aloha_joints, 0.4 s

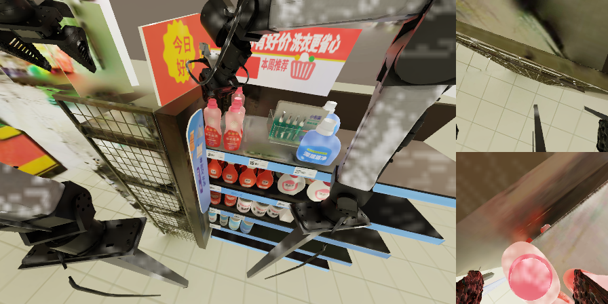R joints 47 102 98 -47 11 12, 343 16 219, 54 31 -78, 51 -86 1, 61. L joints 11 78 99 -85 5 10, 275 354 303, 46 1 -89, 0 -100 -1, 94. Camera -126 27 367, 75 -13 -65, -12 -99 6
[0.195, 1.353, 1.732, -1.476, 0.085, 0.179, 1.00, 0.824, 1.788, 1.702, -0.828, 0.185, 0.210, 0.65]

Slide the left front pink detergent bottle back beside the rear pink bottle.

[0.195, 1.353, 1.732, -1.476, 0.085, 0.179, 1.00, 0.822, 1.772, 1.625, -0.733, 0.180, 0.199, 0.65]
